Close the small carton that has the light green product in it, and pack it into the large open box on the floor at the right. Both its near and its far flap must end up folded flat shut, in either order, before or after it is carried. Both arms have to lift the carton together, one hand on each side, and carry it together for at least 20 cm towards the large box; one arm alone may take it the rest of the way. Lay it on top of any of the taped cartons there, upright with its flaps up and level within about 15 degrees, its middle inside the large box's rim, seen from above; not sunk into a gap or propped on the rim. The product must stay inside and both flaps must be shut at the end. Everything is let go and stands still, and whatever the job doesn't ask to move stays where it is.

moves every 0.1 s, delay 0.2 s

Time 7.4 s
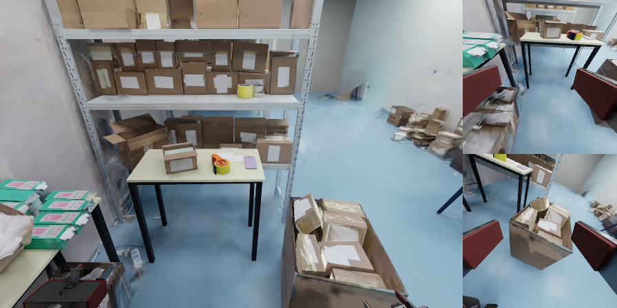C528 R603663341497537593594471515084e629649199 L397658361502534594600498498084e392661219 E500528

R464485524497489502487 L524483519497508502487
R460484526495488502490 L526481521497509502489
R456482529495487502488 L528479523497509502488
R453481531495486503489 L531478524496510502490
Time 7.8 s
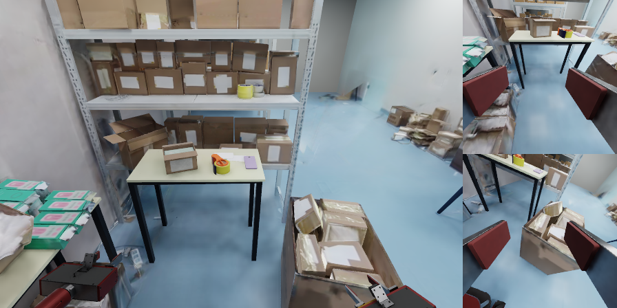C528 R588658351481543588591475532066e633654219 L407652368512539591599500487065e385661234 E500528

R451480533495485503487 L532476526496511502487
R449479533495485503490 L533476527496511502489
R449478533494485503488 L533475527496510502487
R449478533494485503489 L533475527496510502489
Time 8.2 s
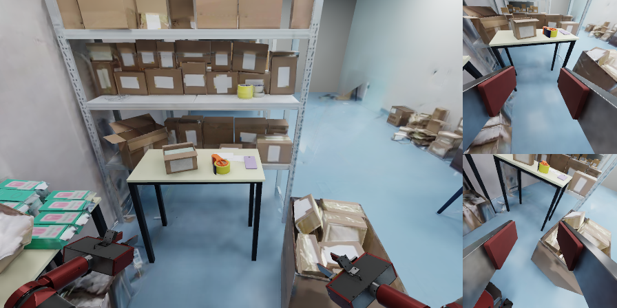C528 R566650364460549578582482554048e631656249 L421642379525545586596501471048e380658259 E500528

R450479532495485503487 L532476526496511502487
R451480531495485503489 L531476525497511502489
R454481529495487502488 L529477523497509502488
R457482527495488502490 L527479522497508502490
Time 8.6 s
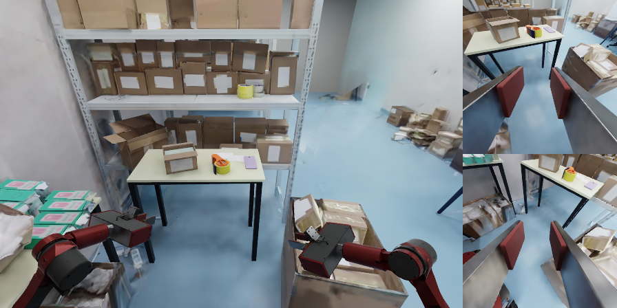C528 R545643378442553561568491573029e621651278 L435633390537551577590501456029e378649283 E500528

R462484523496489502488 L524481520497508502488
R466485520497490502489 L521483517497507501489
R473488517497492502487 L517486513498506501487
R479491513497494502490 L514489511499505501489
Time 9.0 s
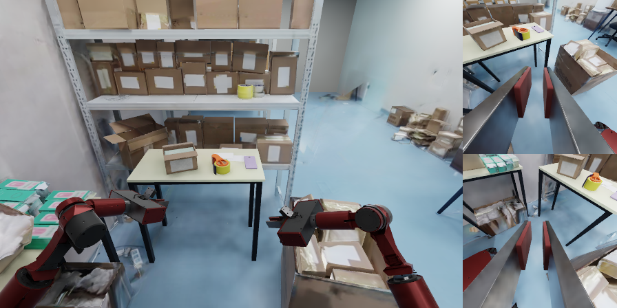C528 R528636388431555547555497584010e611643297 L445626399544556570584500446011e380639299 E500528

R489495507499497501500 L507494506
R497497501 L501498501
hold
hold
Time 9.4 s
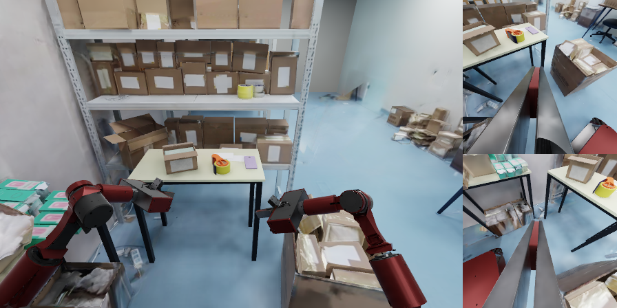C528 R522634391427555542550500586000e607638303 L449623401547557567582501443000e381634305 E500530

hold
E500584
E500584
E500539
E500507
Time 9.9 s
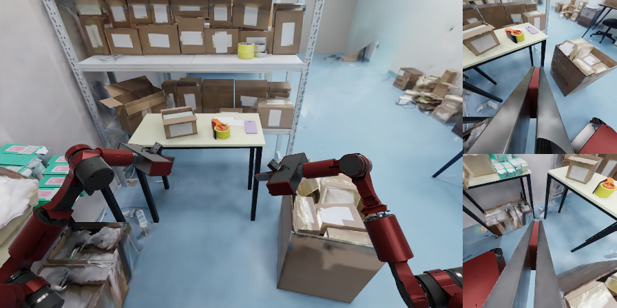C543 R522630389427555542550500587000e606635301 L448619399546557567582501443000e381630303 E500539

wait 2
B505502500
B509504500
B513506500
B516508500
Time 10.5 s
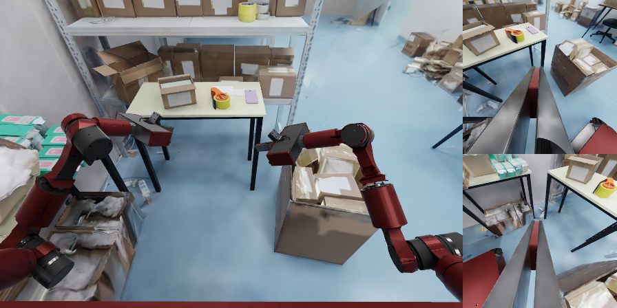C544 R522630389427555542550500587000e606634302 L448619399546558567582501443000e380630303 E500545

B517509500
B517509500
B517509500
B517509499
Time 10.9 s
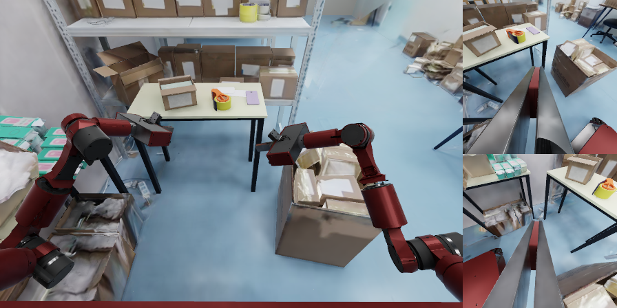C544 R522630389427555542550500587000e606634301 L448619399546557567582501443000e381630303 E500545

B517509500
B517509500
B517509500
B517509500
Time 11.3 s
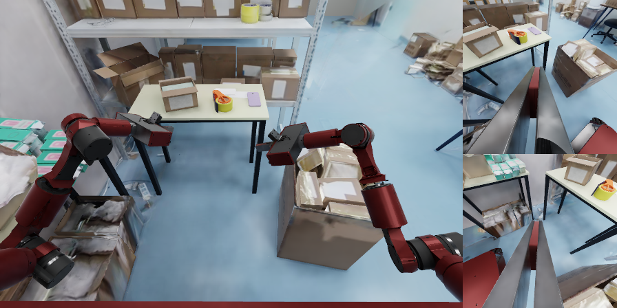C544 R522630389427555542550500587000e606634301 L448619399546557567582501443000e381630303 E500545

B517509500
B517509500
B517509500
B517509500
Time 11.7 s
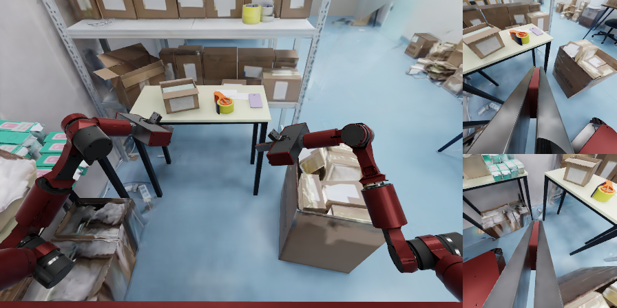C544 R522630389427555542550500587000e606634301 L448619399546557567582501443000e381630303 E500545

B517509500
B517509500
B517509500
B517509499
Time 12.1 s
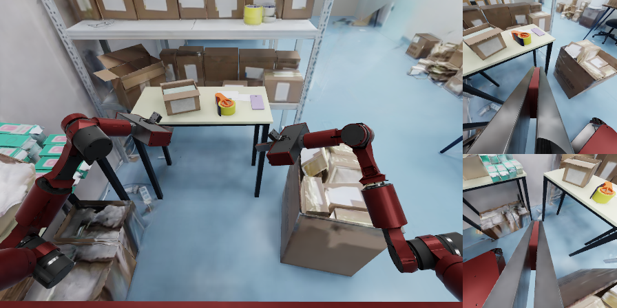C544 R522630389427555542550500587000e606634301 L448619399546557567582501443000e381630303 E500545

B517509499
B517509500
B517509500
B517509500
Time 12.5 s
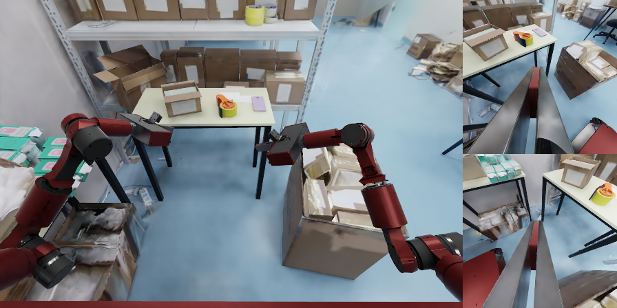C544 R522630389427555542550500587000e606634301 L448619399546557567582501443000e381630303 E500545

B517509500
B517509500
B517509500
B517509500
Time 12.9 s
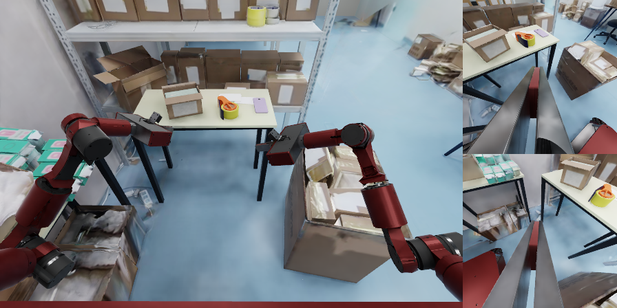C544 R522630389427555542550500587000e606634301 L448619399546557567582501443000e381630303 E500545

B517509500
B517509500
B517509500
B517509500
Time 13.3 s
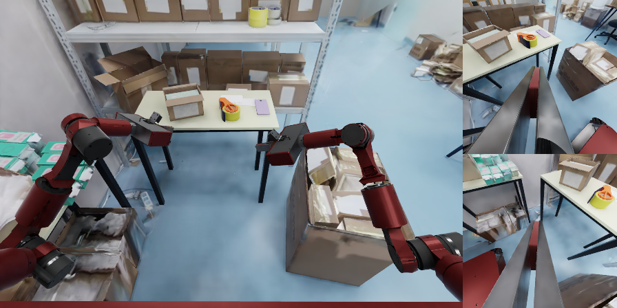C544 R522630389427555542550500587000e606634301 L448619399546557567582501443000e381630303 E500545

B517509500
B517509500
B517509500
B517509500
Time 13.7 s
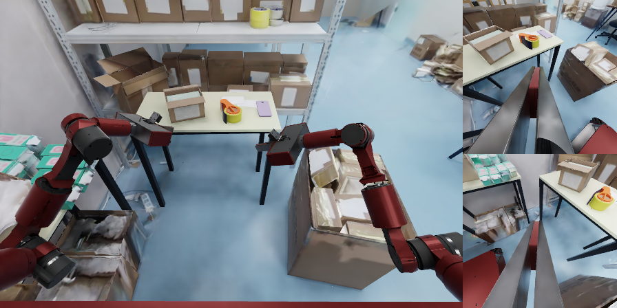C544 R522630389427555542550500587000e606634301 L448619399546557567582501443000e381630303 E500545

B517509500
B517509500
B517509500
B517509500
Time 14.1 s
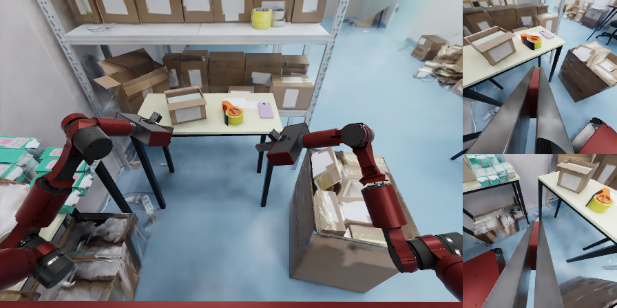C544 R522630389427555542550500587000e606634301 L448619399546557567582501443000e381630303 E500545

B517509500
B517509500
B517509500
B517509500
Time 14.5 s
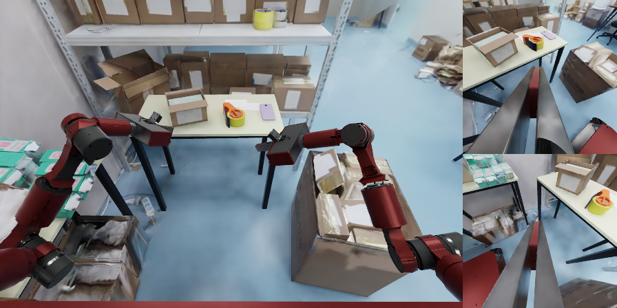C544 R522630389427555542550500587000e606634301 L448619399546557567582501443000e381630303 E500545

B517509500
B517509500
B517509500
B517509499
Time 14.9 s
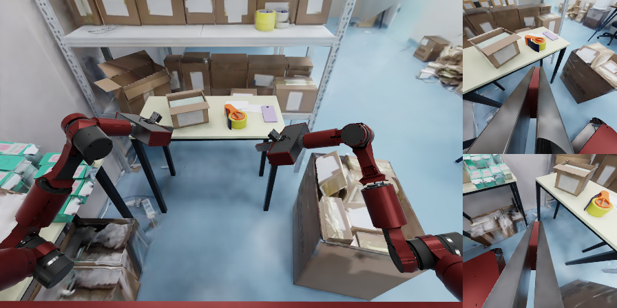C544 R522630389427555542550500587000e606634301 L448619399546557567582501443000e381630303 E500545

B517509499
B517509500
B517509500
B517509500
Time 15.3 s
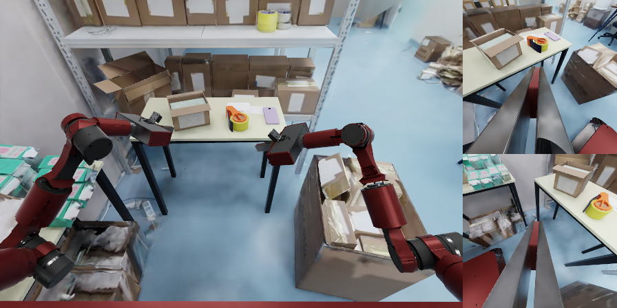C544 R522630389427555542550500587000e606634301 L448619399546557567582501443000e381630303 E500545

B517509500
B517509500
B517509500
B517509500
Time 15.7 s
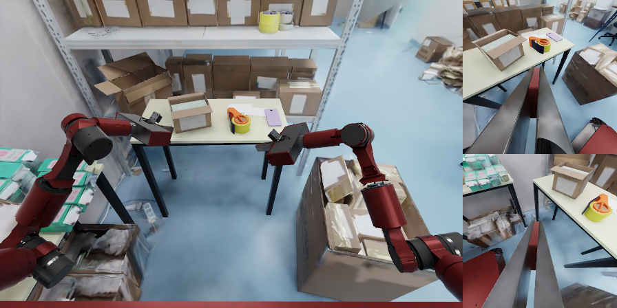C544 R522630389427555542550500587000e606634301 L448619399546557567582501443000e381630303 E500545

B517509500
B517509500
B517509500
B517509500
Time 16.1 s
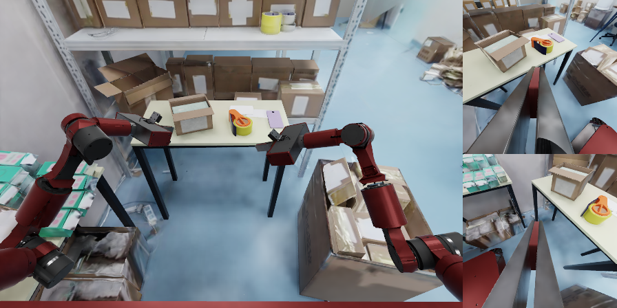C544 R522630389427555542550500587000e606634301 L448619399546557567582501443000e381630303 E500545

B517509500
B517509500
B517509500
B517509500
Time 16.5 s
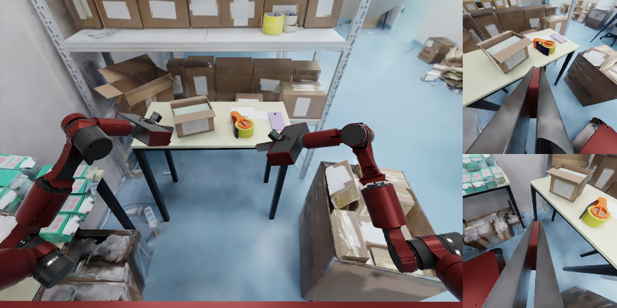C544 R522630389427555542550500587000e606634301 L448619399546557567582501443000e381630303 E500545

B517509500
B517509500
B517509500
B517509500
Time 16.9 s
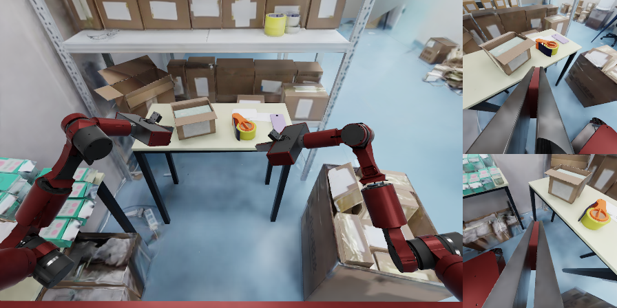C544 R522630389427555542550500587000e606634301 L448619399546557567582501443000e381630303 E500545

B517509500
B517509500
B517509500
B517509500
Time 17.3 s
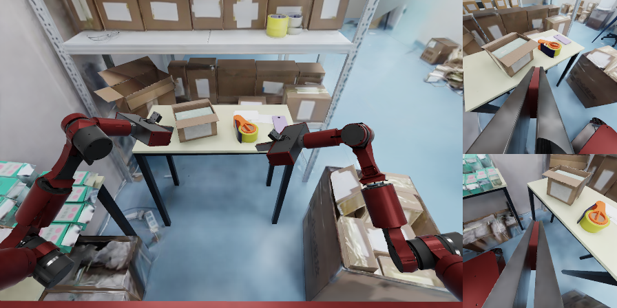C544 R522630389427555542550500587000e606634301 L448619399546557567582501443000e381630303 E500545

B517509500
B517507501
B518505501
B518503502
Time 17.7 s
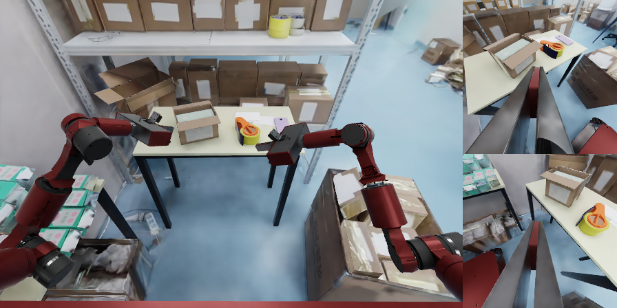C544 R522630389427555542550500587000e607634301 L448619399546557567582501443000e381630303 E500545

B519502503
B519501503
B519501503
B519501503
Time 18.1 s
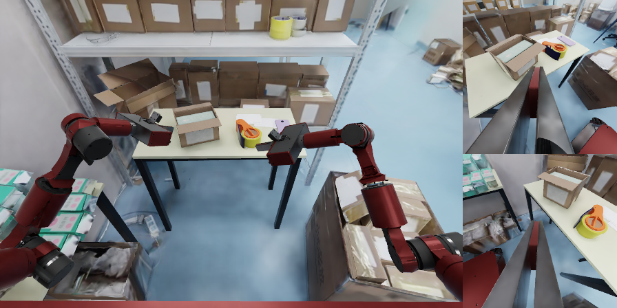C544 R522630389427555542550500587000e606634301 L448619399546557567582501443000e381630303 E500545

B518501503
B518502504
B518502504
B518502503
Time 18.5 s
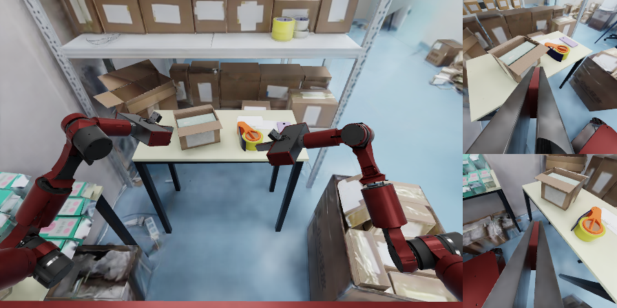C544 R522630389427555542550500587000e606634301 L448619399546557567582501443000e381630303 E500545

B519501503
B519501503
B519501504
B519501504
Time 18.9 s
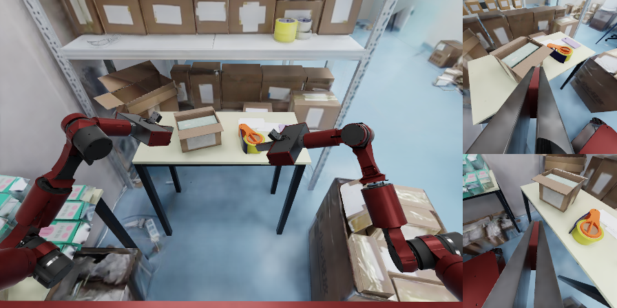C544 R522630389427555542550500587000e606634301 L448619399546557567582501443000e381630302 E500545

B519502504
B518502503
B518502503
B518502503
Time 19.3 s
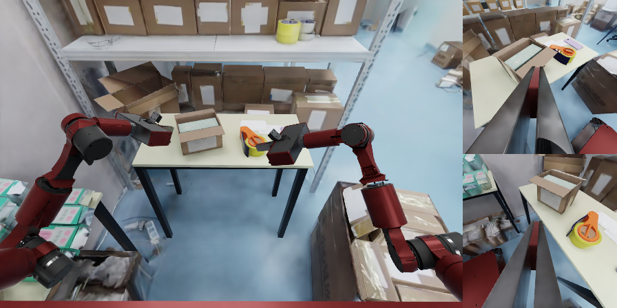C544 R522630389427555542550500587000e606634301 L448619399546557567582501443000e381630302 E500545

B519501503
B519501504
B519501504
B519501504
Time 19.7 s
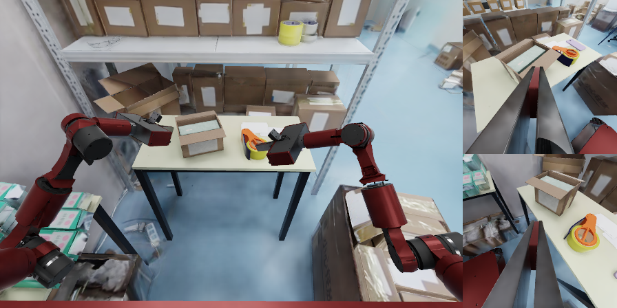C544 R522630389427555542550500587000e606634301 L448619399546557567582501443000e381630302 E500545

B519502503
B518502503
B518502503
B518502504
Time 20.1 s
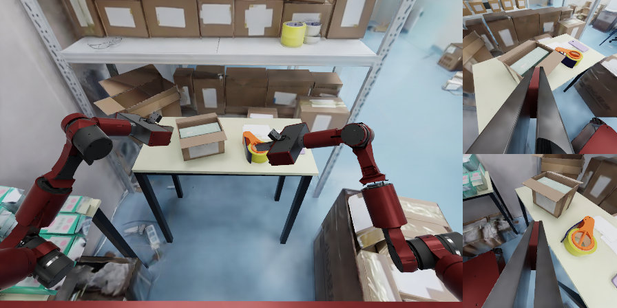C544 R522630389427555542550500587000e606634301 L448619399546557567582501443000e381630302 E500545

B519501504
B519501504
B519501503
B519502503
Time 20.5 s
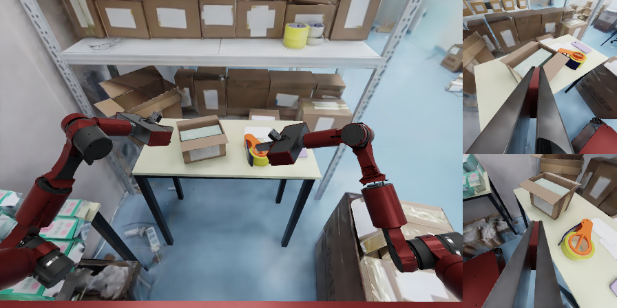C544 R522630389427555542550500587000e606634301 L448619399546557567582501443000e381630303 E500545

B519502503
B519502504
B519501504
B518501504
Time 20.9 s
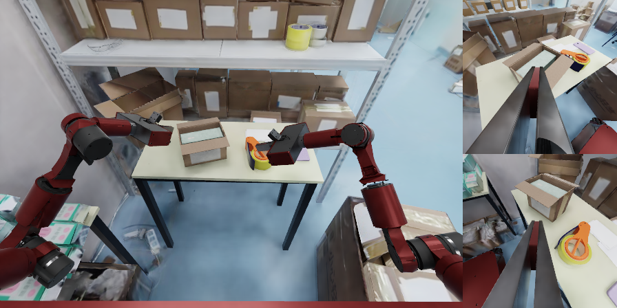C544 R522630389427555542550500587000e606634301 L448619399546557567582501443000e381630302 E500545

B518501503
B518502503
B519502503
B519502503
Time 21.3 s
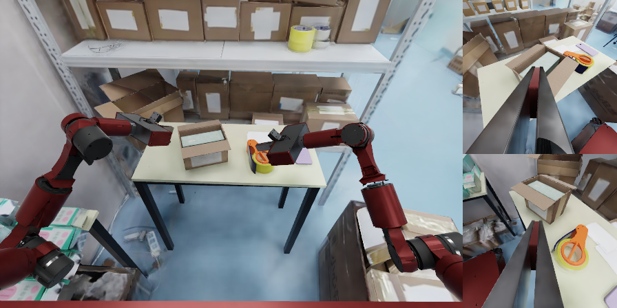C544 R522630389427555542550500587000e606634301 L448619399546557567582501443000e381630303 E500545

B519502504
B519501504
B518501504
B518501503
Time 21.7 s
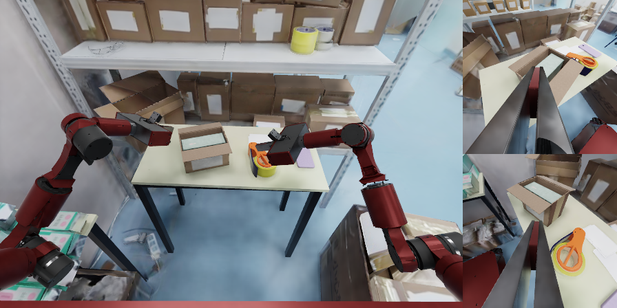C544 R522630389427555542550500587000e607634301 L448619399546557567582501443000e381630303 E500545

B518502503
B519502503
B519502503
B519501504
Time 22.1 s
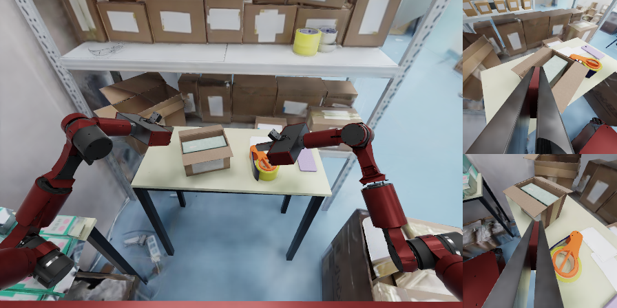C544 R522630389427555542550500587000e607634301 L448619399546557567582501443000e381630303 E500545

B519501504
B519501504
B519502503
B519502503
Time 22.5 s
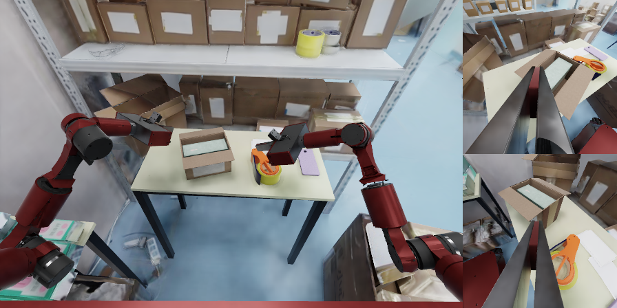C544 R522630389427555542550500587000e606634301 L448619399546557567582501443000e381630303 E500545

B519502503
B518501503
B518501504
B513501503
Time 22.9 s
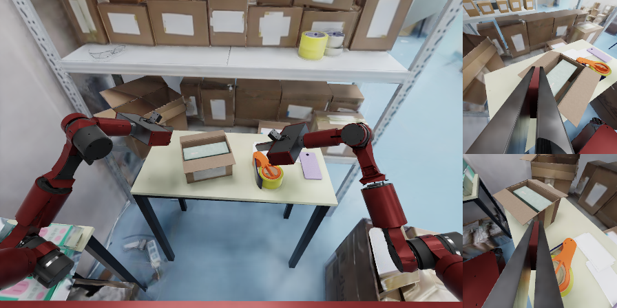C544 R522630389427555542550500587000e606634301 L448619399546557567582501443000e381630302 E500545

B509501502
hold
hold
hold
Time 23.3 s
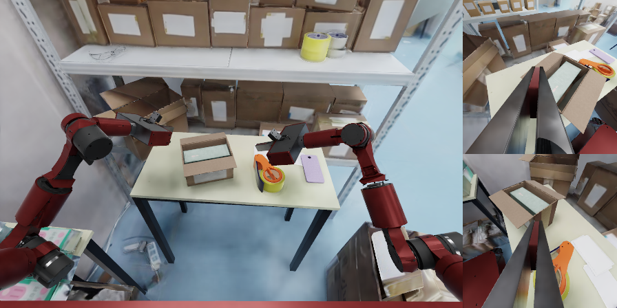C544 R522630389427555542550500587000e606634301 L448619399546557567582501443000e380630302 E500545

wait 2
R498504502 L495507508500504500500
R496507503 L490514515500508499500
R494511503 L483521522500511499500
R492514504 L479526527501514499500
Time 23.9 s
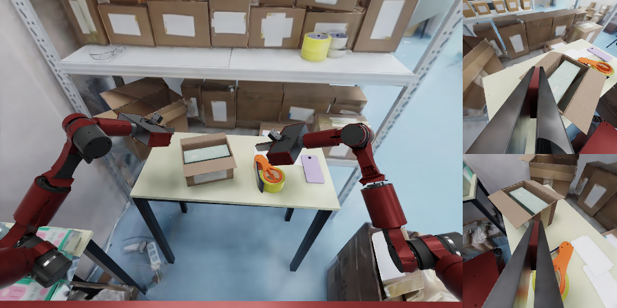C544 R521631389427555542550500587000e606635301 L447623401551557564578500437000e376628303 E500545

R490516504500501500500 L478529528501514498500
R490517504 L479531527500515498500
R491518503 L485529521500512499500
R492518502 L490526516500509499500
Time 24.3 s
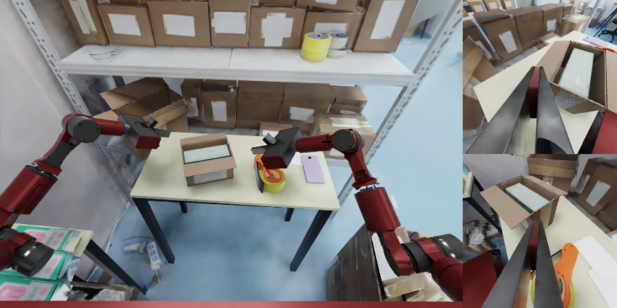C544 R518638391428554543551500586000e603636299 L439637413566556550560501420000e368622305 E500545

R492519501 L498527509499507499500
R492521499 L504526504499504499500
R493524498 L507527501500503499500
R494525498 L508526501500503499500
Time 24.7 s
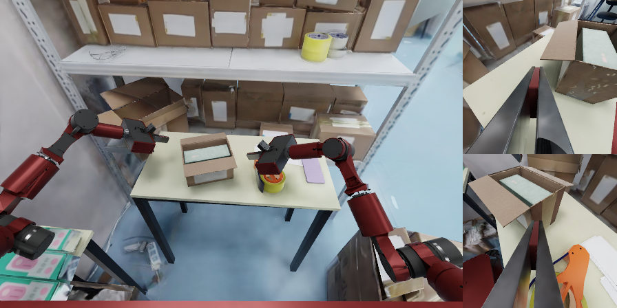C544 R514646392428554543551500586000e601638297 L436649418571556543551501414000e369618309 E500545

R495520498 L507521501
R495516498 L506516501500502500500
R497508499 L504509500
L502501500
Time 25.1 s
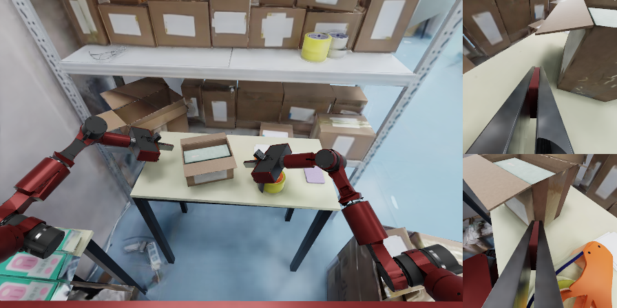C544 R512656391428554543551500586000e599641294 L439659418573555540548501412000e374619310 E500545

hold
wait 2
R489502498 L510502503
R479504495 L521504506
R474505494 L526503507
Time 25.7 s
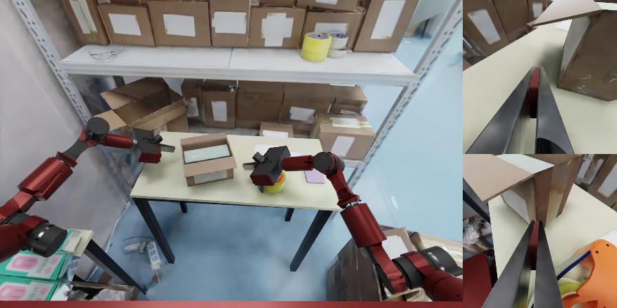C544 R510657391428555543551500586000e597641293 L441659419573555540548500412000e377618311 E500545

R472504494 L527503507
R480493495 L520493505
R488482497 L512482503
R494482498 L505479501
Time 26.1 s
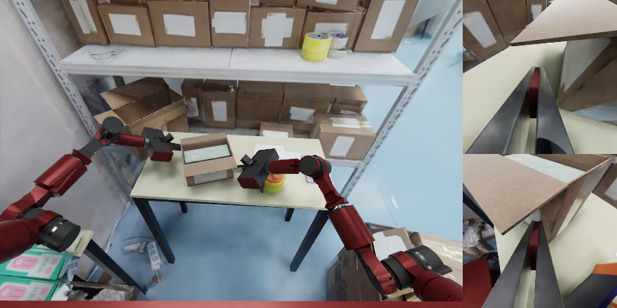C544 R499658387428555542550501586000e592641293 L451660421573555540548500412000e382617314 E500545

R500483500 L501479500
R500485501 L500481500
R500486501 L500481500
R499484503 L500482497
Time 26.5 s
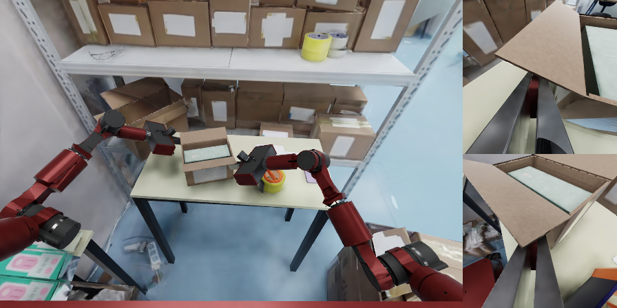C544 R498651388428555542551500586000e590639295 L453651421573555540548500412000e382616315 E500545

R499483506 L501482495
R498484509 L501485492
R497486510 L502487490
R497489513 L503491486
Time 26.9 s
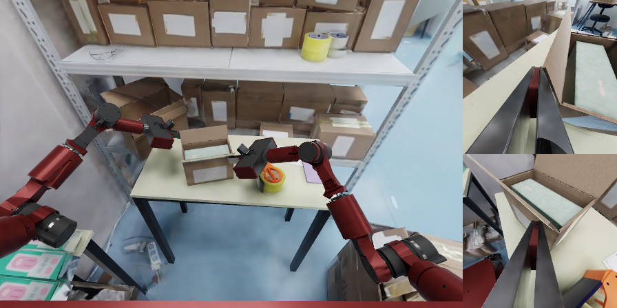C544 R498644390428555542551500586000e589636298 L453643420573555540548500412000e380616315 E500545

R497492516 L503494484
R496494517 L503497483
R495495517 L504498483
R496501515 L503503485
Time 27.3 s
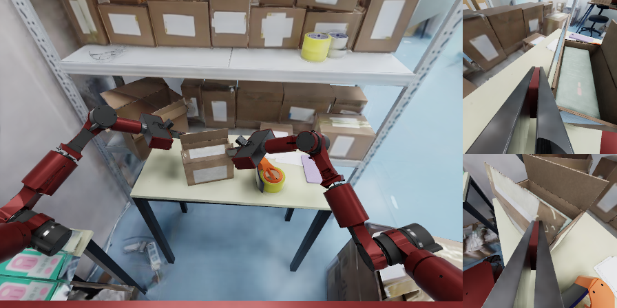C544 R496640396428555542551500586000e587632303 L455639413573555541548500412000e377619311 E500545

R497506512 L503508486
R497508509 L503510488
R498508508 L502510491
R499504504 L501506495
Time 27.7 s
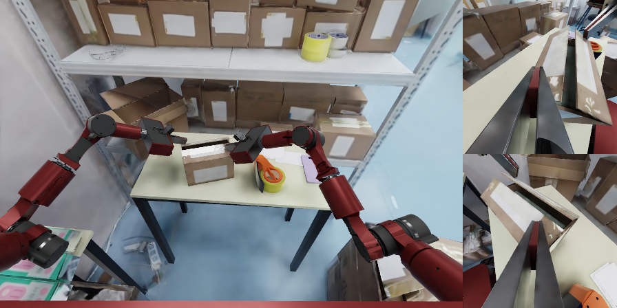C544 R495642402428555542551500586000e585629306 L456642407573555540548500412000e376623307 E500545

Re494500498 L500501499
Re495501498
hold
hold
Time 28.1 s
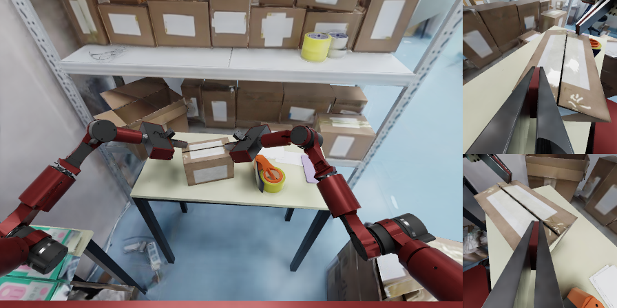C544 R495642403428554543551500586000e583628306 L456643406573555540548500412000e376625306 E500545

R500502500 L500502500
hold
hold
hold
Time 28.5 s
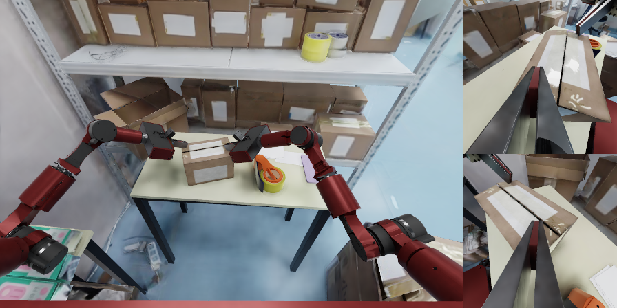C544 R495643403428555543551500586000e583628306 L456643406573555540548500412000e376625306 E500545

R500506500 L500506500
R500507500 L500508500
R500503500 L500504499
R500502500
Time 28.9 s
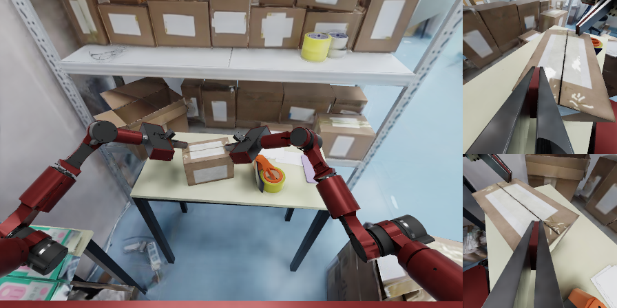C544 R495645403428554543551500586000e583629306 L456645406573555541548501412000e376625306 E500545

hold
hold
hold
hold
